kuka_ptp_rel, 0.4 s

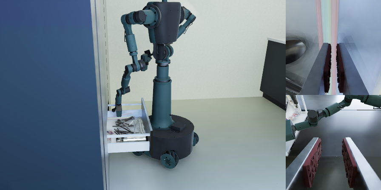R joints 125 -119 133 52 35 -115 -21, 320 -55 417, -28 96 -1, -1 0 100, 21. L joints -77 -92 117 -49 -2 15 -67, 324 269 36, 31 -30 -90, 63 -65 43, 5. Base. Camera -982 1769 943, 54 -77 -34, -82 -57 0

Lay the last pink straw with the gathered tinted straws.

R: GRIP(20.3)
L: PTP_REL {A1 -0.08, A2 0.00, A3 0.00, A4 0.09, A5 -0.10, A6 -0.01, A7 0.03}
L: GRIP(17.3)
